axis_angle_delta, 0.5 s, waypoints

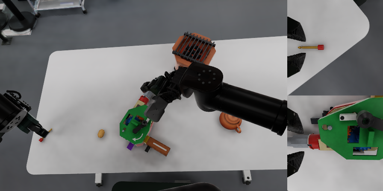R 524 54 65, 26 42 -87, 43 75 50, 39. L 378 485 37, -1 1 -100, 58 81 0, 27. Camera 155 -3 854, 42 9 -90, 3 -100 -9

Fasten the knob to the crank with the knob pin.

right position: 0.0 0.0 0.0; rotation: -0.71 0.11 0.70 0.1; gripper: 4.0
left position: 0.0 0.0 -2.1; rotation: -0.16 -0.33 0.93 0.2; gripper: 2.7
